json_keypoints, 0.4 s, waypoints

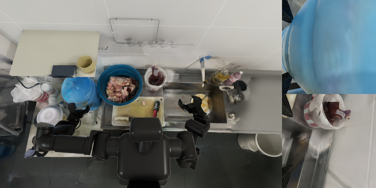R 375 -327 369, 78 23 -58, 29 -96 1, 95. L 326 549 203, 68 5 -73, 7 -100 0, 95. Camera 41 12 1506, 29 1 -96, 1 -100 0
{"right": {"points": [281.2, -354.8, 438.6, 358.2, -272.3, 368.3, 391.3, -382.0, 369.1]}, "left": {"points": [243.3, 542.9, 290.4, 329.8, 491.7, 203.2, 321.3, 606.0, 203.1]}}

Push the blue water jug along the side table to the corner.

{"left": {"points": [251.2, 545.0, 302.4, 338.8, 494.8, 215.8, 329.2, 609.0, 215.8]}}
